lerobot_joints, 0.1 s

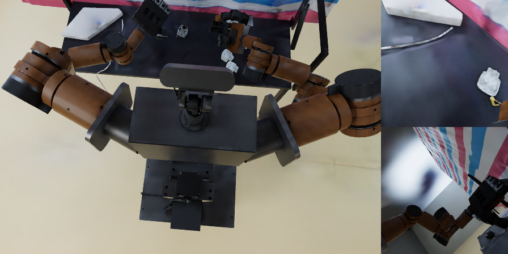R joints 134 -90 36 82 2 -72 -7, 512 -49 203, 14 91 39, -4 -39 92, 18, tips -96 -82 141, -83 -96 141, -59 -112 139, -37 -90 43, -19 -109 36. L joints -96 -73 138 -110 -107 -50 126, 568 225 94, 31 22 -93, 94 11 34, 61, tips -95 72 151, -111 134 153, -87 154 151, -36 90 43, -19 109 34. Camera -296 -2 1281, 27 1 -96, 8 -100 1
{"right_j1.pos": 133.7, "right_j2.pos": -90.0, "right_j3.pos": 36.0, "right_j4.pos": 82.4, "right_j5.pos": 1.7, "right_j6.pos": -72.5, "right_j7.pos": -6.6, "right_grip.pos": 12, "right_thumb_x.pos": -96.1, "right_thumb_y.pos": -81.7, "right_thumb_z.pos": 140.9, "right_index_x.pos": -82.6, "right_index_y.pos": -95.6, "right_index_z.pos": 141.1, "right_middle_x.pos": -59.4, "right_middle_y.pos": -112.4, "right_middle_z.pos": 138.9, "right_ring_x.pos": -36.8, "right_ring_y.pos": -90.0, "right_ring_z.pos": 43.3, "right_little_x.pos": -18.6, "right_little_y.pos": -108.9, "right_little_z.pos": 35.8, "left_j1.pos": -95.7, "left_j2.pos": -73.2, "left_j3.pos": 138.2, "left_j4.pos": -109.9, "left_j5.pos": -106.6, "left_j6.pos": -49.9, "left_j7.pos": 126.0, "left_grip.pos": 41, "left_thumb_x.pos": -95.0, "left_thumb_y.pos": 72.2, "left_thumb_z.pos": 150.5, "left_index_x.pos": -110.7, "left_index_y.pos": 134.4, "left_index_z.pos": 152.6, "left_middle_x.pos": -87.0, "left_middle_y.pos": 153.7, "left_middle_z.pos": 151.0, "left_ring_x.pos": -36.4, "left_ring_y.pos": 90.2, "left_ring_z.pos": 43.4, "left_little_x.pos": -18.9, "left_little_y.pos": 109.4, "left_little_z.pos": 33.8}

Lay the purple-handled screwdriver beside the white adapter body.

{"right_j1.pos": 124.9, "right_j2.pos": -87.6, "right_j3.pos": 42.2, "right_j4.pos": 92.0, "right_j5.pos": -5.2, "right_j6.pos": -77.8, "right_j7.pos": -8.5, "right_grip.pos": 11, "right_thumb_x.pos": -96.1, "right_thumb_y.pos": -81.7, "right_thumb_z.pos": 140.9, "right_index_x.pos": -82.7, "right_index_y.pos": -95.8, "right_index_z.pos": 141.1, "right_middle_x.pos": -59.5, "right_middle_y.pos": -112.6, "right_middle_z.pos": 138.9, "right_ring_x.pos": -37.1, "right_ring_y.pos": -90.2, "right_ring_z.pos": 43.0, "right_little_x.pos": -18.7, "right_little_y.pos": -109.0, "right_little_z.pos": 35.8, "left_j1.pos": -95.7, "left_j2.pos": -73.2, "left_j3.pos": 138.2, "left_j4.pos": -109.9, "left_j5.pos": -106.6, "left_j6.pos": -49.9, "left_j7.pos": 126.0, "left_grip.pos": 40, "left_thumb_x.pos": -94.9, "left_thumb_y.pos": 72.7, "left_thumb_z.pos": 150.1, "left_index_x.pos": -110.7, "left_index_y.pos": 134.5, "left_index_z.pos": 152.6, "left_middle_x.pos": -87.0, "left_middle_y.pos": 153.7, "left_middle_z.pos": 151.0, "left_ring_x.pos": -36.6, "left_ring_y.pos": 90.5, "left_ring_z.pos": 43.3, "left_little_x.pos": -18.9, "left_little_y.pos": 109.6, "left_little_z.pos": 34.1}
